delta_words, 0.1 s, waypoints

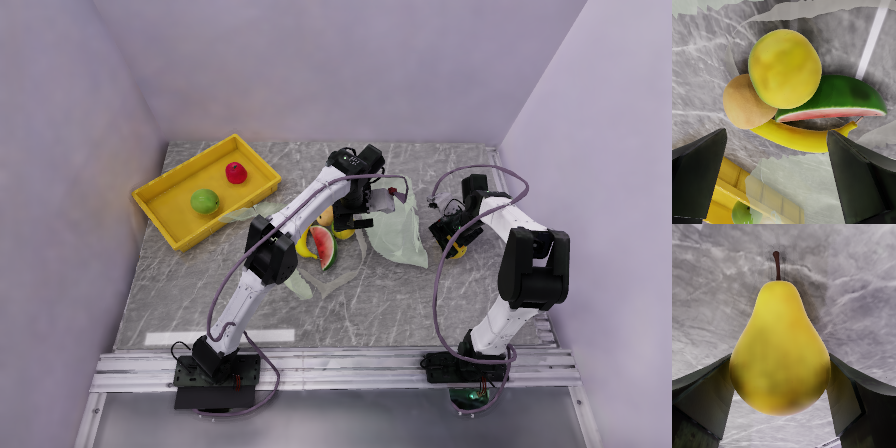R 375 929 478, -13 98 17, 77 -1 64, 68. L 42 855 535, 11 98 15, 6 15 -99, 85. Camera 970, 3 86 51, 100 -4 0

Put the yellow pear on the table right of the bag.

R left 3 up 2 near 2 tipnear 1 close 24 L up 8 away 2 tipaway 1 ccw 1 tipright 1 open 1
